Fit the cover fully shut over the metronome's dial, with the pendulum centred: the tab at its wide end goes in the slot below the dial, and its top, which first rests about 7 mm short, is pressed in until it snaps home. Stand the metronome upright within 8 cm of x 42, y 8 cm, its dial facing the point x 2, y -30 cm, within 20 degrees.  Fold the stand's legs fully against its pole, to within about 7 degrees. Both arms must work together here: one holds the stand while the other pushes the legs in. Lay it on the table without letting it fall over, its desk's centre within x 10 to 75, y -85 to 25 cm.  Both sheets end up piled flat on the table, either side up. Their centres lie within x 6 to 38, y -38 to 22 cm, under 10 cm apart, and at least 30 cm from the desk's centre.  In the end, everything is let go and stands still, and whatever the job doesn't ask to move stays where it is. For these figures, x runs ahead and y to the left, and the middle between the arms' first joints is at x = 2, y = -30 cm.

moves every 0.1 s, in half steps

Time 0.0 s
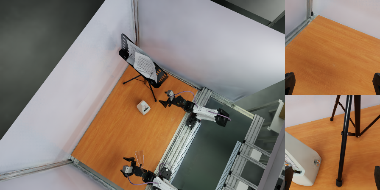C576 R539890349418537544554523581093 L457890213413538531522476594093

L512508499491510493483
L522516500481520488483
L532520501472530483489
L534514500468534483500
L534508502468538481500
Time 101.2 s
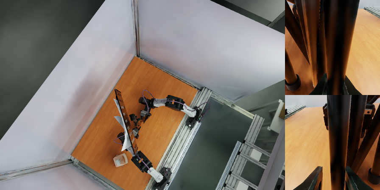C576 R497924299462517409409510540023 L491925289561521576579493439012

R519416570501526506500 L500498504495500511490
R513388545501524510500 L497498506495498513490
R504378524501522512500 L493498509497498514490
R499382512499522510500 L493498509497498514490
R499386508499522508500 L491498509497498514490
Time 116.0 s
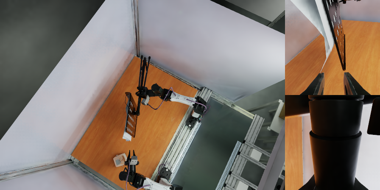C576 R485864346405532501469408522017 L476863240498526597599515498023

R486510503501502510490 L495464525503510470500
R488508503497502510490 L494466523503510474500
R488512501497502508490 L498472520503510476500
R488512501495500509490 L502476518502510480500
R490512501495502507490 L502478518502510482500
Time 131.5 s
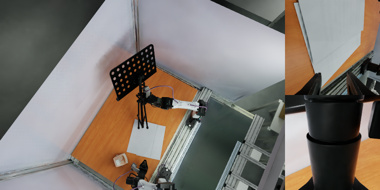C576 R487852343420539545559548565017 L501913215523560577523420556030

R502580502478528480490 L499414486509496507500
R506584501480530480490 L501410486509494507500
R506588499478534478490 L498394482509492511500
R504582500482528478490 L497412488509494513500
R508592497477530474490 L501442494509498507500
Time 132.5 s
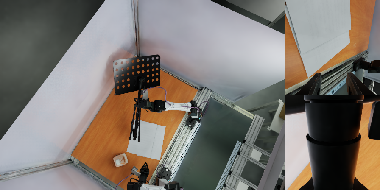C576 R484867337438562547577559524017 L502898212519560578524420555030

R537638512463548458490 L490486503507498505500
R541636512461546456490 L494488505506498503500
R544638514459544456490 L497492506
R548642519459544454490 L496494504
R553646525459544452490 L496496502
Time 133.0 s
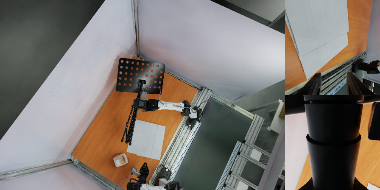C576 R482879337452578540583555493017 L501896212517558580525419553030

R557646526458544448490
R561646522458540448490
R564646515458538448490
R569648509464532447490
R571648505468528447490
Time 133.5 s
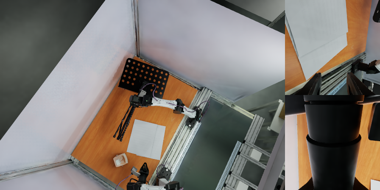C576 R481894341465590528583543465017 L501896212517557580525419553030

R572652499475520448490
R570624497483514454490
R572626497487510453490
R570632499489508455490
R570626501491506455490
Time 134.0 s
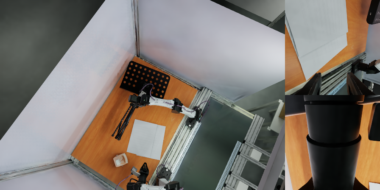C576 R482904341471593522583536458017 L501896212517557580525419553030

R572632500491506455490
R573618502493506456490
R572616500495506456490
R574614500495506456490
R574610500495506456490
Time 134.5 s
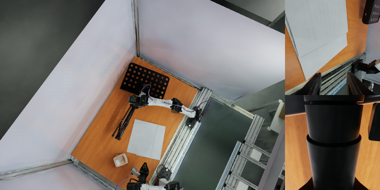C576 R481911341472594521583535457017 L501896212517557580525419553030

R578614500495506456490
R580612500495504456490
R580608500495504456490
R580602500495504456490
R578598500496506458490
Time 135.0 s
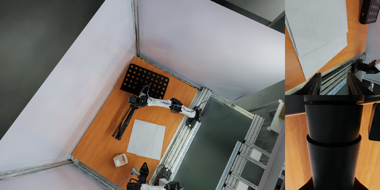C576 R481916341472594521583535457017 L501896212517557580525419553030

R580602500495506456490
R584604499495504454490
R584600499495504454490
R584598499495504454490
R584598499495506456490
R584598499495506456490
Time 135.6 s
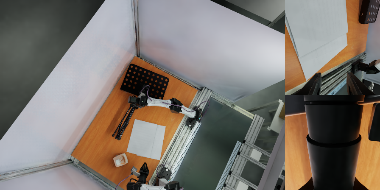C576 R481917341472594521583534457017 L500896212517557580525419553030

R584598499495506456490
R576584500496504458490
R562562502496504466490
R548532501500504476490
R542518500498502480490
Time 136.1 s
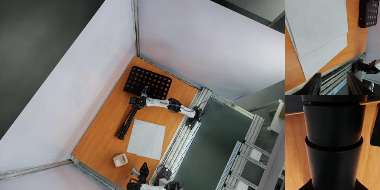C576 R486926341482596520586525456017 L500896212517557580525419553030

R540518500498502480490
R538518500498502482490
R538518500498502482490
R538516500498502482490
R536516498498502482490
R536516498498502482490
R536516498498502482490
R536516498498502484490
R536516498498502484490
R534516498498502484490
R534516498498502484490
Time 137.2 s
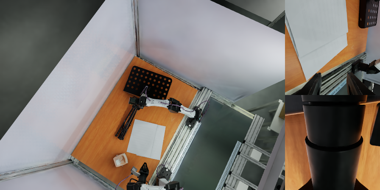C576 R486926341483597519586524455017 L500896212517557580525419553030

R532516499499502486490
R528516499499500486490
R524514500499498488490
R522514500499498488490
R520514500499498490490
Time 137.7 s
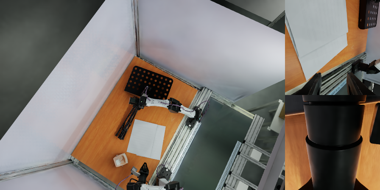C576 R488926341486597519586522453017 L500896212517557580525419553030

R518514500499496490490
R516514498499496492490
R514514499499496492490
R514514499499496492490
R514514501499496492490
R514514499499496492490
R514514499499496492490
R514514501499496492490
R514514499499496492490
R514514499499496492490
R514514499499496492490
R514514499499496492518
R514514499499496492518
R514514499499496492517
